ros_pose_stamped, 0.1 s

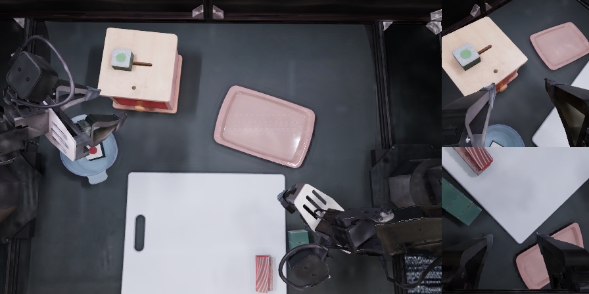R -35 -171 98, 9 32 -94, 64 71 30, 60. L 151 174 198, 46 -65 -60, -69 -69 22, 60. Camera 2 -2 728, 14 -4 -99, -1 -100 4
right_pose: {position: {x: -0.0350, y: -0.1714, z: 0.0981}, orientation: {x: -0.341, y: -0.925, z: -0.168, w: 0.012}}
right_gripper: {position: 0.0596}
left_pose: {position: {x: 0.1508, y: 0.1745, z: 0.1980}, orientation: {x: 0.844, y: -0.298, z: 0.362, w: 0.260}}
left_gripper: {position: 0.0596}

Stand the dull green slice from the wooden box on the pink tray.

right_pose: {position: {x: -0.0671, y: -0.1768, z: 0.0943}, orientation: {x: -0.259, y: -0.956, z: -0.134, w: -0.013}}
left_pose: {position: {x: 0.1795, y: 0.1730, z: 0.1960}, orientation: {x: 0.875, y: -0.240, z: 0.368, w: 0.201}}
